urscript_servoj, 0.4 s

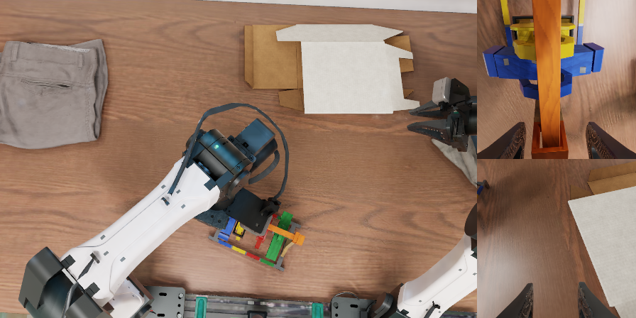R joints -25 121 103 -92 -52 -113, 370 -280 192, 16 80 -58, 98 -20 -2, 30. L joints -42 88 76 -83 -1 70, 185 91 175, -5 8 -100, -93 35 8, 41. Camera 48 39 921, 29 2 -96, 6 -100 0
servoj([-0.4339, 2.1168, 1.8060, -1.6008, -0.9094, -1.9735]) # right
rq_move(174) # right
servoj([-0.7294, 1.5426, 1.3287, -1.4423, -0.0091, 1.2130]) # left
rq_move(144) # left

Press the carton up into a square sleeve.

rq_move(175) # right
servoj([-0.5309, 1.4937, 1.4481, -1.4778, 0.0318, 1.4113]) # left
rq_move(141) # left
